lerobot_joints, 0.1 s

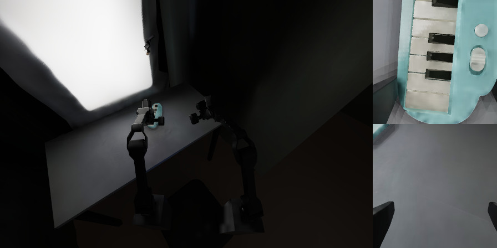R joints 21 129 113 -32 -16 -7, 539 7 131, 51 49 -71, 60 -79 -12, 86. L joints 9 134 110 -43 1 4, 537 330 22, 38 4 -93, 8 -100 -1, 79. Camera -112 38 863, 62 4 -78, 5 -100 -1
{"right_j1.pos": 21.0, "right_j2.pos": 128.6, "right_j3.pos": 113.0, "right_j4.pos": -31.7, "right_j5.pos": -16.0, "right_j6.pos": -7.2, "right_grip.pos": 100, "left_j1.pos": 8.8, "left_j2.pos": 134.4, "left_j3.pos": 109.7, "left_j4.pos": -43.1, "left_j5.pos": 1.0, "left_j6.pos": 3.9, "left_grip.pos": 92}

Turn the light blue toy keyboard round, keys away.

{"right_j1.pos": 20.7, "right_j2.pos": 128.6, "right_j3.pos": 113.0, "right_j4.pos": -31.7, "right_j5.pos": -15.9, "right_j6.pos": -7.3, "right_grip.pos": 100, "left_j1.pos": 8.7, "left_j2.pos": 136.0, "left_j3.pos": 112.7, "left_j4.pos": -44.4, "left_j5.pos": 2.2, "left_j6.pos": 11.2, "left_grip.pos": 44}
